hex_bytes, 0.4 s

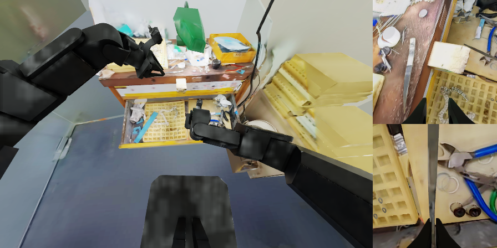R 43 472 277, -4 94 33, 99 8 -14, 4. L -100 242 390, 58 71 41, 34 25 -91, 20. Base. Camera 567, 0 85 52, 100 0 0

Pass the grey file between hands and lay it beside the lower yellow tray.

7E67D16F8A558A76F1FFF7D29698536639B0690BDC800800800
